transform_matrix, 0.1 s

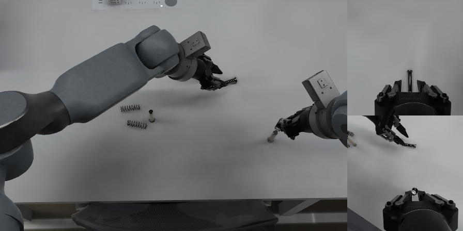R 432 -253 124, 31 18 -93, 50 -86 0, 16. L 598 -137 36, 19 -59 -79, -96 -29 -1, 37. Camera 100 6 1011, 37 -1 -93, -2 -100 0
right matrix: 0.805 0.503 0.314 0.432 0.470 -0.864 0.178 -0.253 0.361 0.004 -0.933 0.124; gripper: 0.016
left matrix: 0.224 -0.956 0.190 0.598 -0.755 -0.293 -0.587 -0.137 0.617 -0.012 -0.787 0.036; gripper: 0.037

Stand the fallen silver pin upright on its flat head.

right matrix: 0.805 0.503 0.314 0.432 0.470 -0.864 0.178 -0.253 0.361 0.004 -0.932 0.124; gripper: 0.009
left matrix: 0.227 -0.955 0.189 0.596 -0.753 -0.296 -0.588 -0.139 0.618 -0.008 -0.786 0.029; gripper: 0.036
